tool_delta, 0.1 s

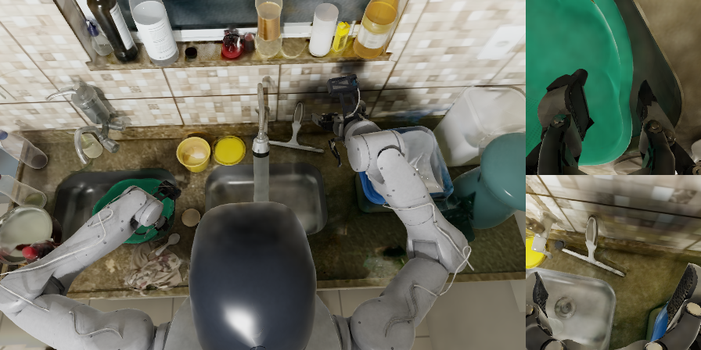R 193 796 533, -18 58 80, 98 1 21, 121. L -347 1145 319, -7 99 8, 84 10 -53, 43. Camera 1247, 0 92 40, 100 0 0

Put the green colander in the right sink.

L498502520500499500496
